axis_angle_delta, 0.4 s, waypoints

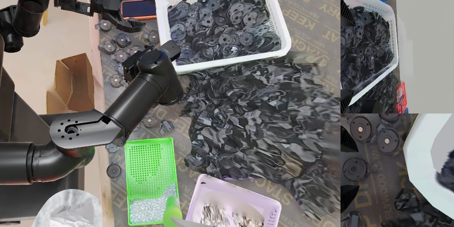R 443 35 37, -1 1 -100, 62 -79 -1, 54. L 475 228 209, 95 -14 -26, -14 -99 0, 94. Camera 482 -417 1071, 3 35 -93, 100 -7 0

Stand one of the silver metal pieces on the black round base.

right position: 0.0 -0.2 0.1; rotation: -0.81 -0.54 0.23 0.3; gripper: 5.5
